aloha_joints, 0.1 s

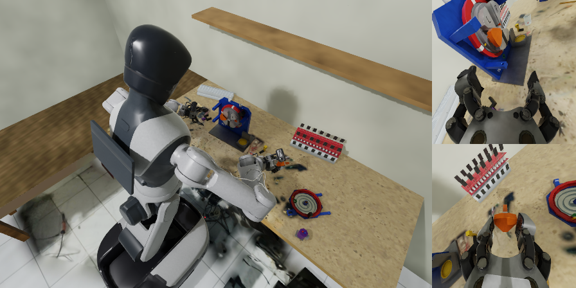R joints -41 -29 11 -100 45 43 -56, 505 -402 138, 82 -43 -36, -55 -78 -31, 48. L joints 60 -47 -47 -66 91 -27 43, 482 184 138, 49 -86 -17, -82 -38 -44, 99. Camera -269 -590 1164, 47 43 -77, 67 -74 0
[1.046, -0.826, -0.826, -1.160, 1.584, -0.473, 0.748, 0.82, -0.718, -0.500, 0.193, -1.746, 0.784, 0.745, -0.973, 0.39]

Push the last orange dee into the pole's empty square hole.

[1.046, -0.826, -0.826, -1.160, 1.584, -0.473, 0.748, 0.83, -0.752, -0.491, 0.217, -1.837, 0.821, 0.694, -1.020, 0.02]
